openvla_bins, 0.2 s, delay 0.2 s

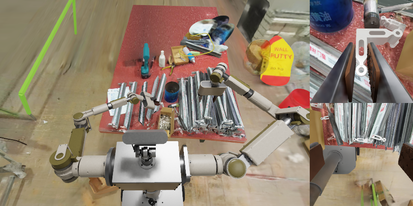R 340 -20 1090, 1 53 85, 100 0 -1, 84. L 26 5 1416, 68 21 70, 30 80 -52, 12. Camera 1279, -1 -54 -84

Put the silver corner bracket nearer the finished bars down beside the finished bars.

128 128 128 128 128 128 255 117 134 122 127 115 108 0
